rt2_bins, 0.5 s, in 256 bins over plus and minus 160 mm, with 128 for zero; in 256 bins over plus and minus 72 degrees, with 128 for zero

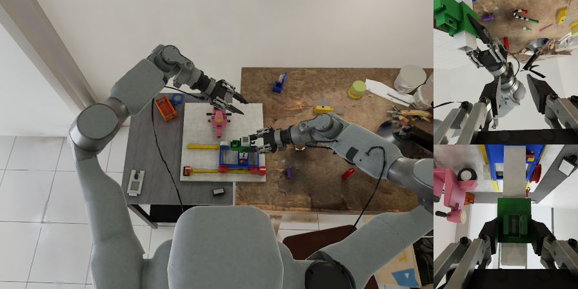R 464 -79 155, 1 87 -50, -100 1 -1, 38. L 551 -69 275, -30 -84 -44, 93 -37 7, 36. Camera -7 4 1229, 40 2 -91, 1 -100 -1

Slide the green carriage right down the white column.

0 128 128 100 128 128 128 255 128 128 128 128 128 128 162
